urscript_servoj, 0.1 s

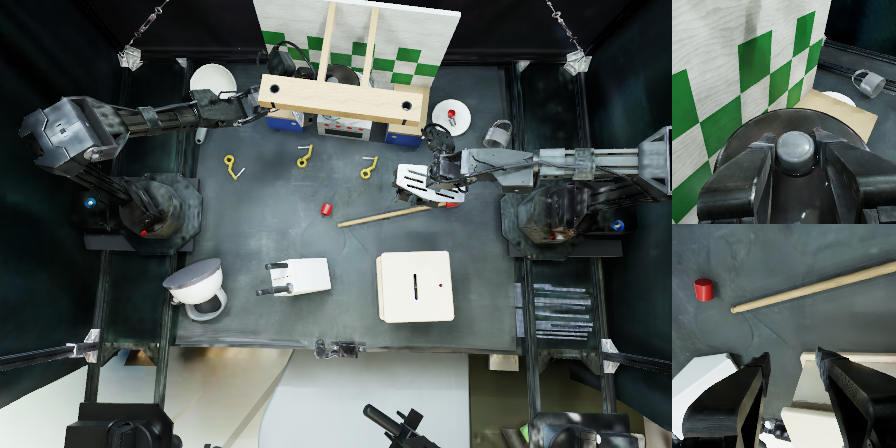R joints -6 -13 33 5 48 91, 13 -116 147, -3 35 -93, -16 -92 -35, 31. L joints 36 2 42 17 -34 -19, 262 48 192, 43 -88 -20, -88 -46 13, 25. Camera -200 22 1029, 18 1 -98, 2 -100 -1
servoj([-0.1077, -0.2238, 0.5722, 0.0885, 0.8405, 1.5929]) # right
rq_move(130) # right
servoj([0.6205, 0.0323, 0.7257, 0.2952, -0.5861, -0.3398]) # left
rq_move(157) # left

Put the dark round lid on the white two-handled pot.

servoj([0.0627, -0.2777, 0.6217, -0.0422, 0.8708, 1.5710]) # right
rq_move(128) # right
servoj([0.5949, 0.1174, 0.6126, 0.3914, -0.5238, -0.3132]) # left
rq_move(255) # left
